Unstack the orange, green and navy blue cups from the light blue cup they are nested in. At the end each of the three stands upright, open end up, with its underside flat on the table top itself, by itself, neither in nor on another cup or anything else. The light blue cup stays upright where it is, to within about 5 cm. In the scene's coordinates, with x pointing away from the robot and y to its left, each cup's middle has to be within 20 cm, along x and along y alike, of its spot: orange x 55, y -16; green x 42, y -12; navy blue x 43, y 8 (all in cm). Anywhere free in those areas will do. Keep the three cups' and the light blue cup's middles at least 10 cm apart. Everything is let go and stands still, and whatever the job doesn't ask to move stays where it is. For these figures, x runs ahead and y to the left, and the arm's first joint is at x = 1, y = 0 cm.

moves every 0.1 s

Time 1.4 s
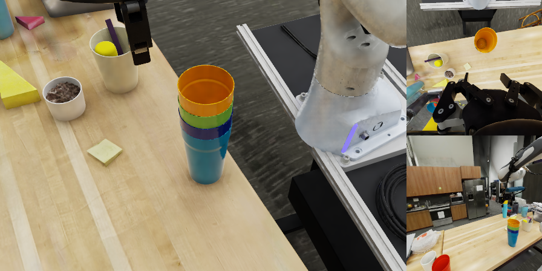C550 R476600380504600503529501404087e586514416

R510506498501500501460
R521513496501499501460
R532519493502499503460
R540522491502499505460
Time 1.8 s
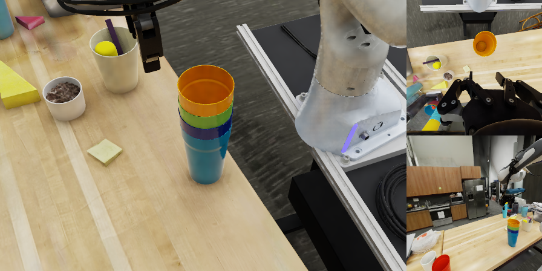C550 R480605379505600505531503405063e588515417

R542521491502499506465
R543518492502499506473
R539516494501500506482
R534513495500500506491
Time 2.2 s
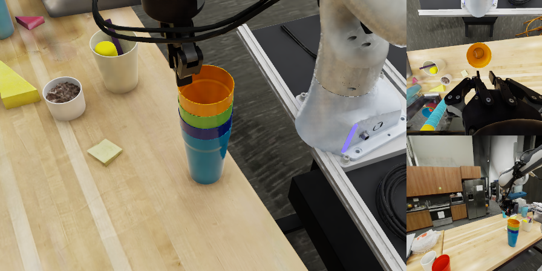C550 R492611376502600508533507406031e597520420

R528511496500500505500
R520508497499501504500
R516506497499501504500
R514505497499501503500
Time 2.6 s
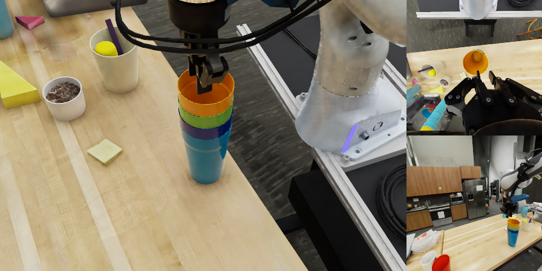C550 R498613376499600509534508406031e603524423

R513504496499501503500
R512503496
R511503496
R511503496
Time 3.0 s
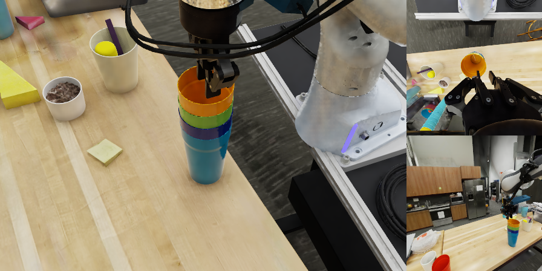C550 R500615375499600509534509406031e605526425

R511503497
R509502497
R507501498
R505499498
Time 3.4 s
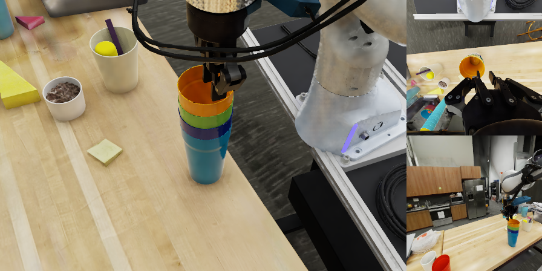C550 R502616374498600509534509406031e607527426

R503499498
R503499498
R503499498
R503499498
R503499498
R503499498
R502499499
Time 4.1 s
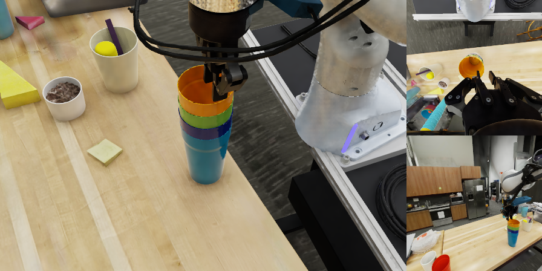C550 R503615374498600508533509406031e607527426

hold
hold
hold
hold
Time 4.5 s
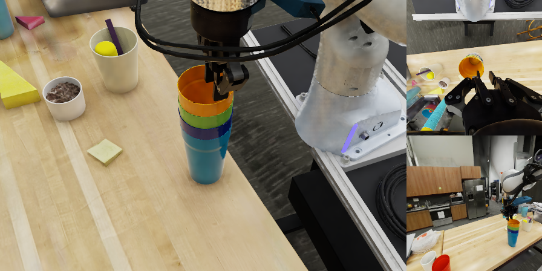C550 R503615374497600508532508406031e608528427

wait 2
R501508500
R501515500
R500519500
R500520500
R499517499
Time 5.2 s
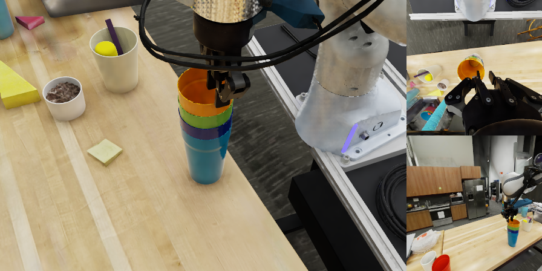C550 R504620375497600508532509406031e608528426

R499515498
R498513498
R498512498
R498512498
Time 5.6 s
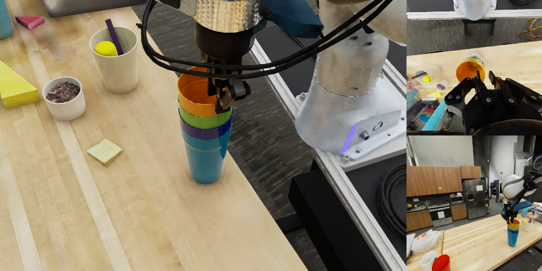C550 R504623375497600508532509406031e608528426

R498511498
R498508497
R498505497
R498503497
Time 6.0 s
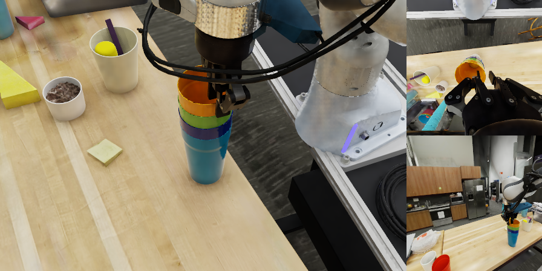C550 R504625375497600508532509406031e607527426

R497503497
R497502497
R498502498
R498502498
R498502498
R498502498
R498502498
R498502498
R498502498
R498502498
R499501498
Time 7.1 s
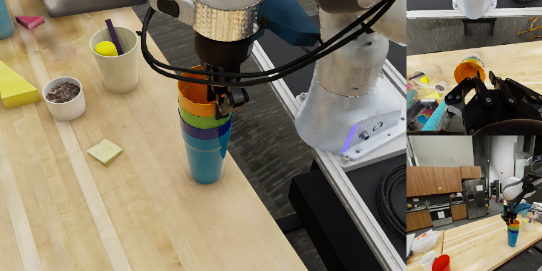C550 R504626375497600508532508406031e606526426

hold
R499498499
R499497499
R499497499
R499497499
R499497499
R499497499
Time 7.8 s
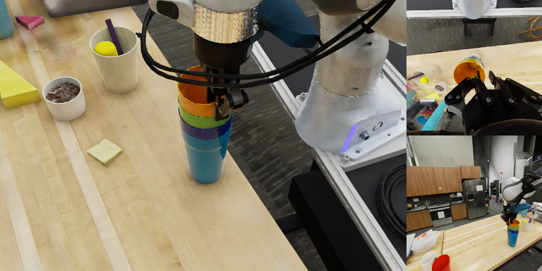C550 R503626374497600508532508406031e606526425

R499498500
hold
hold
hold
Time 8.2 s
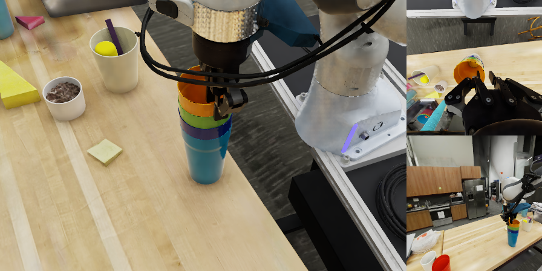C550 R503626374497600508532508406031e606526425

R500499501500500499468
R500499501500500499468
R500498501500500499470
R501498501500500499480
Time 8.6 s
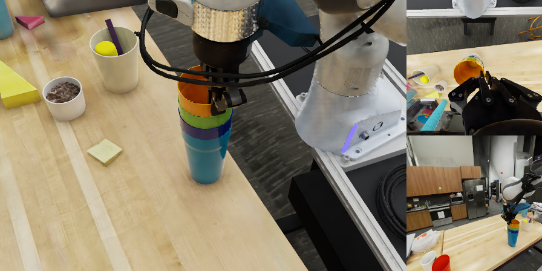C550 R503625374497600508532508406007e606526425

R501498501500500499488
R501499501
R502493502
R502486502
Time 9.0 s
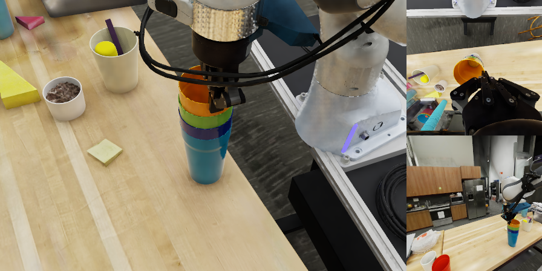C550 R503625374497600508532508406002e606526425

R503475502
R503466503
R503455504
R504447505
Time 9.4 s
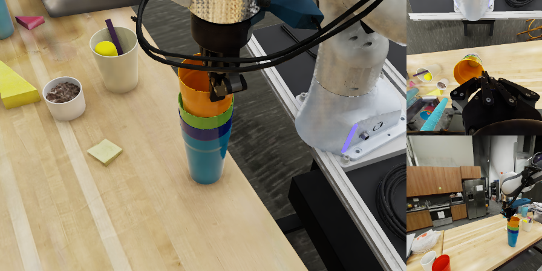C550 R503616373498600508532508406002e607527426

R503437506
R503431507
R502431509
R501435510
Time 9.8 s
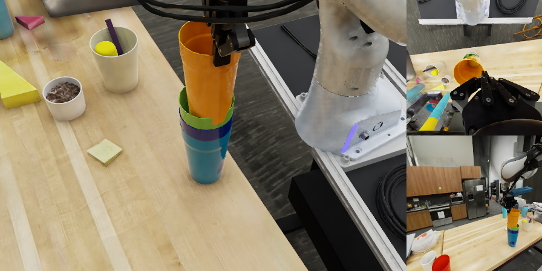C550 R504598372497600506532507405002e610530428

R500455511
R499474512
R498489513
R498497513503499499498
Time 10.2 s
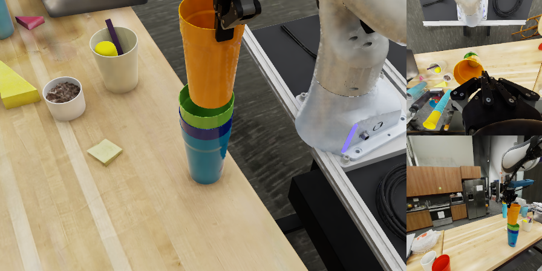C550 R505589371497600505532506405002e610530428

R498498513
R498498513
R498498513
R497498513
R497498513
R497498510
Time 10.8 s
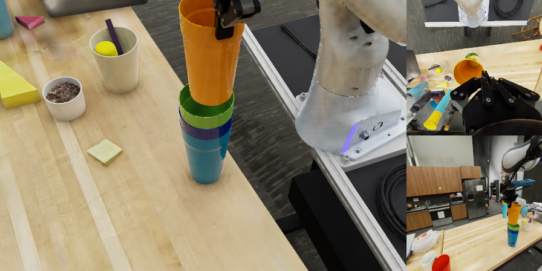C550 R505590372497600507531507405002e610530428

R498498509
R498498508
R498498508
R498498508
R498498508
R498498508
R498497507
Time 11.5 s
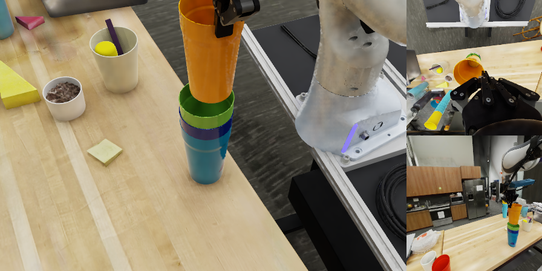C550 R505590374498600508532508406002e610530428

R498498505
R499498503
hold
hold
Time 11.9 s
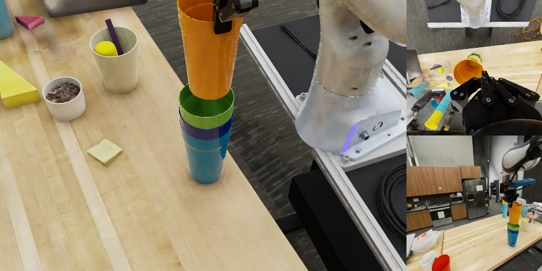C550 R504589375498600508532508406002e610529427

hold
R487500497
R475499494
R461500491
R450501488
R447503486
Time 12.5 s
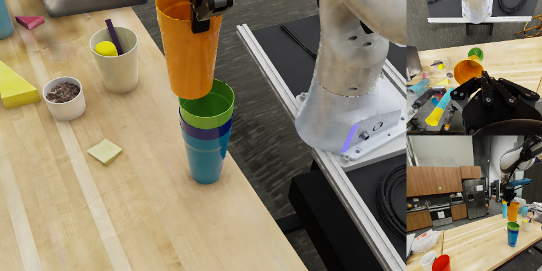C550 R496588374497600508532508406002e604524424

R446509485
R447514484
R448517484
R453524485
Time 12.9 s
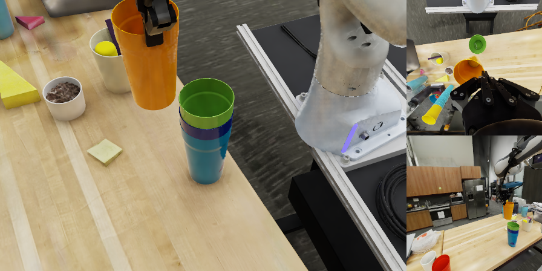C550 R481592371498600508532508406002e591517417

R458530486
R462535487
R468540488
R473543489
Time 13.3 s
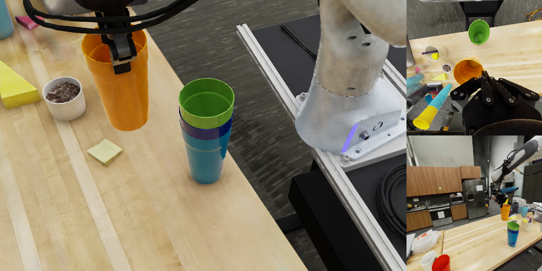C550 R471602368499600508532508406002e579512412

R477545490
R482548491
R486551493
R490552494
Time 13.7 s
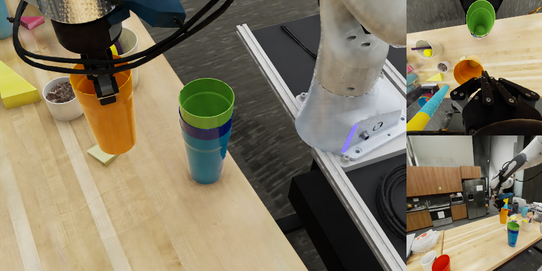C550 R465615367499600508533508406002e569510408

R493553494
R496553495
R498551495
R500537495499501503498
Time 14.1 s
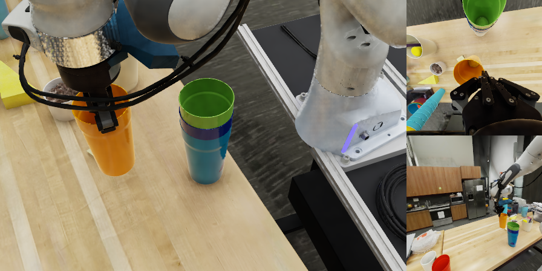C550 R463630367500600508534508406002e560510405

R501532495499502503498
R502528495500502503498
R503526495500503503498
R503524495500503503498
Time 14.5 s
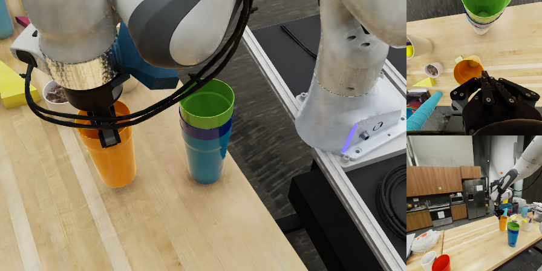C550 R462638367500600508535508406002e555510404

R503521495500503503498
R503518495499502503498
R503515495499502503498
R504513495499502503498
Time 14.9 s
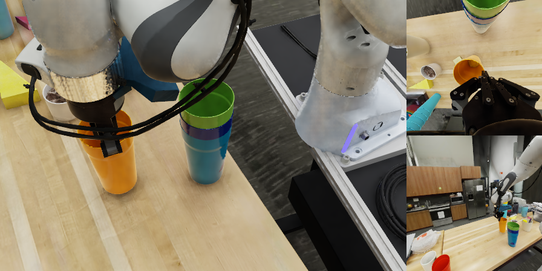C550 R462642367499600508534508406002e551511402

R504512495500502502498
R504512495500502502498
R504511495500502503498
R504509495499503503498
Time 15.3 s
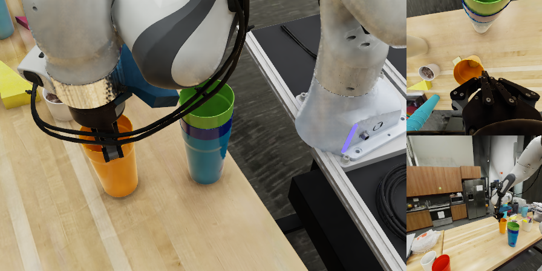C550 R462645367500600508535508407002e550511402

R504506495499503503498
R504504495499503503498
R504502495499502503498
R504503495499502503498
R504503495499502503498
R504503495500502503498
R504503495500502503498
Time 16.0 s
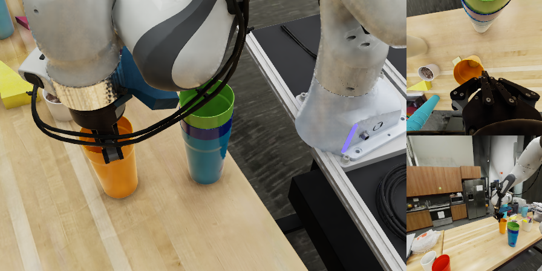C550 R462646367500600508535508406002e549511401

R505503495499502503498
R505502495499502503498
R505502495499503503498
R505502495499503502498
R505502495499503502498
R505502495499502502498
R505502495499502502498
R505502495499502502498
R505502495499502502498
R505502495499502502498
R505502495499502502498
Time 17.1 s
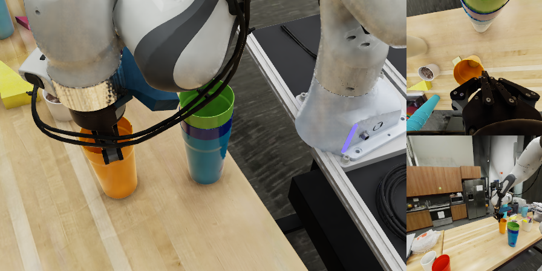C550 R462646366499600508534508406002e549511401

R505502496
R505502497
R504502499
R504502500
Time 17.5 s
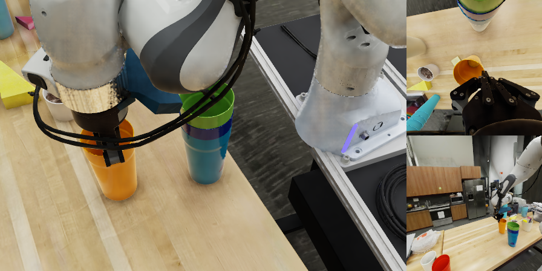C550 R462646366498600508533508406002e550511401

R503502500
R503502500
R503501500500501500530
R503501500500500500530
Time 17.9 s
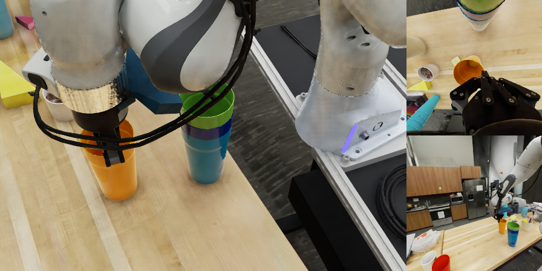C550 R463646366498600508533508406008e550511401

R503501500500500500528
R502499501500500500520
R500486501500501500511
R499473501
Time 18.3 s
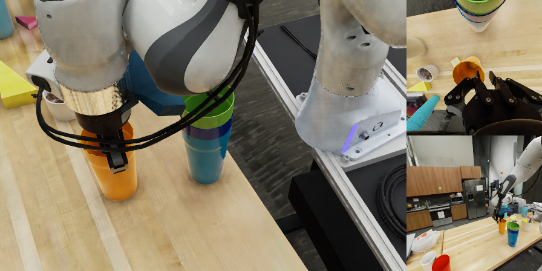C550 R463646365497600507533508406032e551511402

R507454502
R516439504
R530441506
R541448507
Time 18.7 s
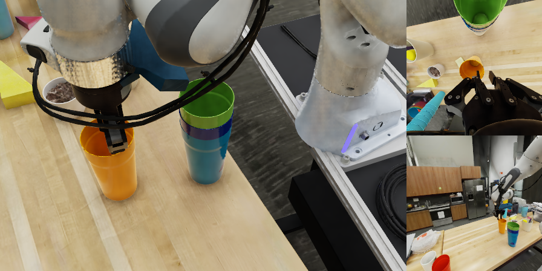C550 R466634367497600509531509405032e561510405

R549459507
R555470508
R557475509498498499500
R558478509498498499500
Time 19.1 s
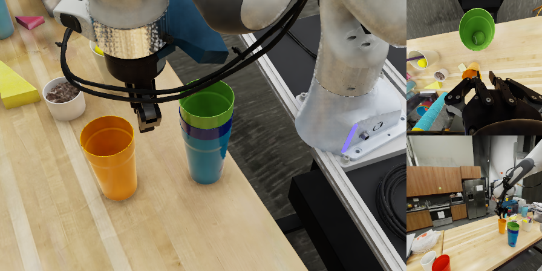C550 R478626370497599510531510405032e578512411

R557482509498498499500
R553485507498498499500
R547489506498498499500
R540491504497498499500
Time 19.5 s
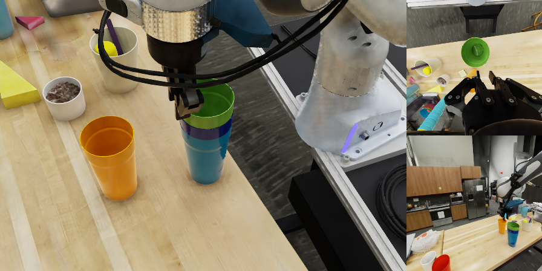C550 R491623373497599510532511406032e593517418

R531493502497499499500
R526495500497499499500
R524496499497499498500
R522497497498499498500
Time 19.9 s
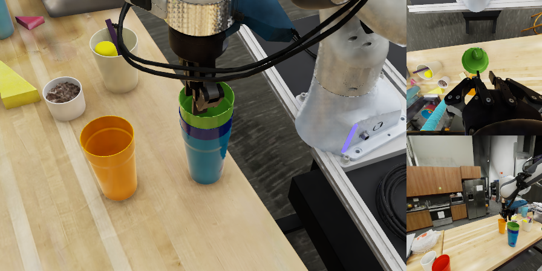C550 R496623374496599510532511406032e600522422

R521497497498499498500
R520497496498499498500
R520497496498500498500
R520496496497500498500
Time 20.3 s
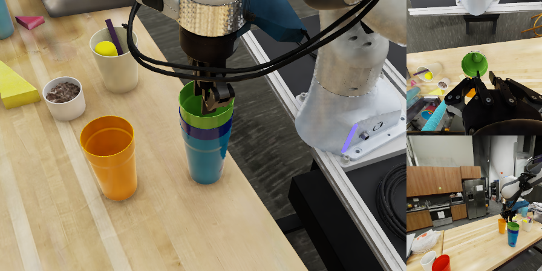C550 R499623375496599510532511406032e603524424

R517496496497500498500
R514495495497499498500
R512495495498499498500
R511495494498499497500
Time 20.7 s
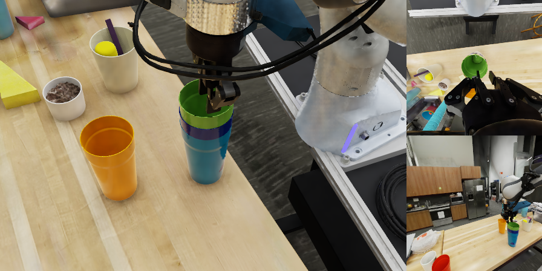C550 R501623376495599510531511406032e605526425

R510495493498499497500
R509496493498499497500
R509496493498499497500
R509496493498499497500
R509496493498499497500
R509496493498499497500
R508495494498499498500
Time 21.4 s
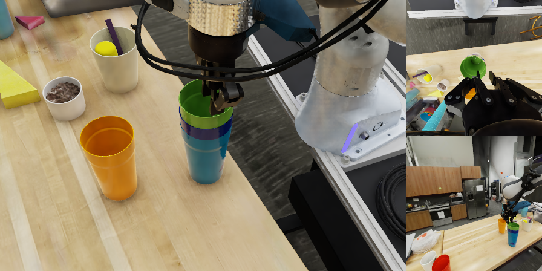C550 R502623375497600509532510406032e605526426

R505495496
R502495498
R500496499
R500497499
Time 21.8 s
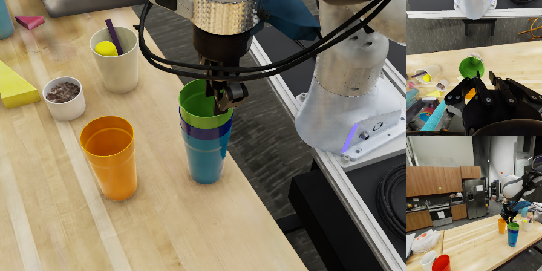C550 R503623374497600508532509406032e606526427

R500498499
R500498499
R500498499
R500498499
R500498499
R500498499
R500498500
R499498500
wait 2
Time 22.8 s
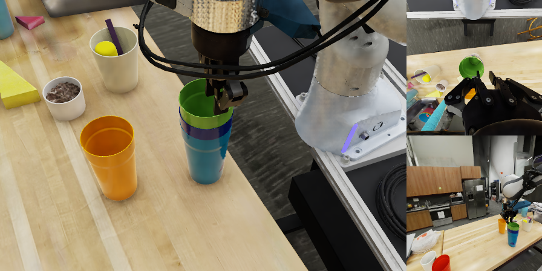C550 R503622374497600508532508406032e606526427

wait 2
R500508500
R500514500
R501520500
R500523499
R499523499
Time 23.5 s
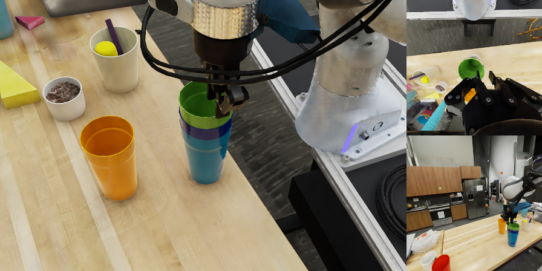C550 R504625374498600508532508406032e605526427

R498520498
R498518498
R498517498
R498517498
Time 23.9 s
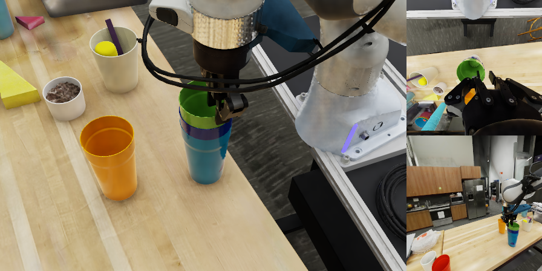C550 R504629374498600508533508406032e603525426

R498516498
R498513498
R498511498
R498509498
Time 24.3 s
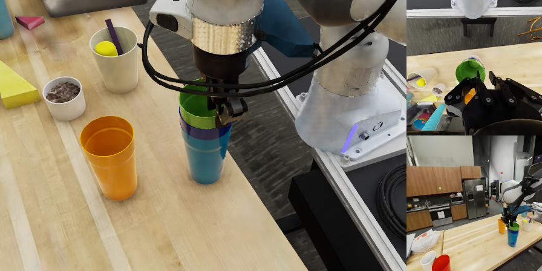C550 R504631374499600508533508406032e602524425

R498508498
R498507498
R498507498
R499506498
